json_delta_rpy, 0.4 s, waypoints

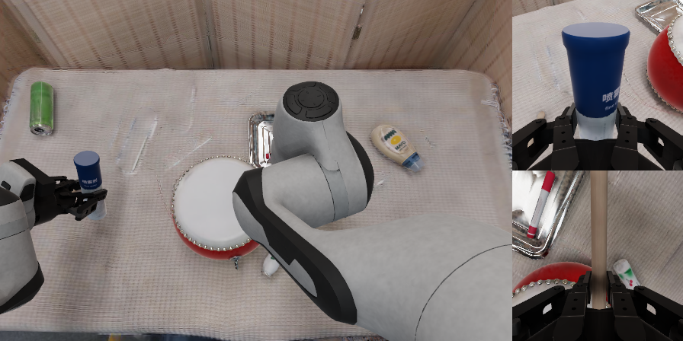R 476 -63 172, 0 0 -100, -84 -54 0, 16. L 475 367 137, 53 -39 -75, -51 -85 8, 41. Camera 224 -11 873, 39 3 -92, 4 -100 -1

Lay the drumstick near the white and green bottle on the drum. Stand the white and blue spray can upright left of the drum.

{"right": {"position": {"x": -14.8, "y": 57.5, "z": 7.8}, "rotation": {"roll": -0.2, "pitch": 0.0, "yaw": 5.3}, "grip": 0.00}, "left": {"position": {"x": -19.5, "y": 12.7, "z": -4.6}, "rotation": {"roll": -5.5, "pitch": -11.9, "yaw": -2.1}, "grip": 0.01}}
